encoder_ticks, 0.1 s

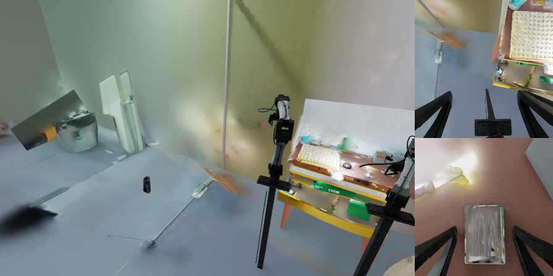R joints -22 141 115 -58 -30 -76, 491 -418 22, 26 43 -86, 82 -56 -3, 85. L joints 14 76 99 -84 6 12, 274 359 326, 49 0 -87, 0 -100 0, 98. Camera -1213 213 866, 82 40 -42, 44 -90 0
1799,3655,3362,1385,1711,1188,85,2204,2917,3175,1094,2122,2187,98

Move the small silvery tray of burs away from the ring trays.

1789,3651,3427,1305,1714,1175,85,2204,2917,3175,1094,2122,2187,98
